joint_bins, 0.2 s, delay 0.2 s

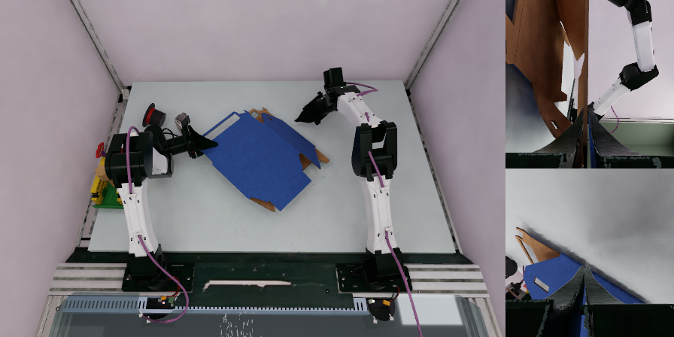R joints 8 147 126 -40 -24 58, 562 -133 29, 38 46 -80, -57 -57 -60, 0. L joints 4 134 59 76 75 -90, 419 166 81, 33 -94 0, 1 0 100, 2. Camera -163 11 941, 49 3 -87, 0 -100 -3

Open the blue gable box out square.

130 125 115 136 129 130 0 128 128 128 128 128 128 0
